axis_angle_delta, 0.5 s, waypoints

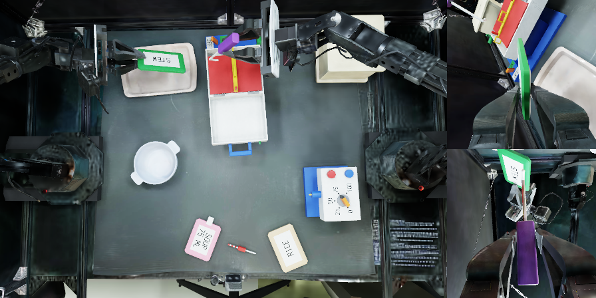R 259 8 242, 2 90 -43, -100 2 -1, 20. L 272 230 145, 2 -92 -40, -53 33 -78, 9. Camera -9 5 871, 7 2 -100, -1 -100 -2

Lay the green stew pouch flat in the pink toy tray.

right position: -1.4 -1.5 -2.9; rotation: -0.51 -0.05 0.86 10.4; gripper: 0.0
left position: 1.5 2.4 -4.5; rotation: 0.25 -0.91 -0.34 31.3; gripper: 0.0
